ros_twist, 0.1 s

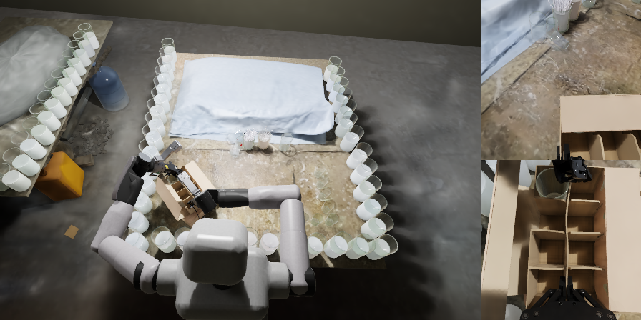R 380 173 148, 37 31 -88, 64 -77 0, 1. L 536 266 147, 36 -44 -82, -77 -64 0, 1. Camera -105 -32 1320, 52 -1 -85, 3 -100 2

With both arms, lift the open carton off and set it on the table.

right_twist: {linear: {x: 0.020, y: -0.058, z: -0.005}, angular: {x: 0.00, y: 0.00, z: 0.00}}
right_gripper: {position: 0.000}
left_twist: {linear: {x: 0.020, y: -0.052, z: 0.001}, angular: {x: 0.00, y: 0.00, z: 0.00}}
left_gripper: {position: 0.000}
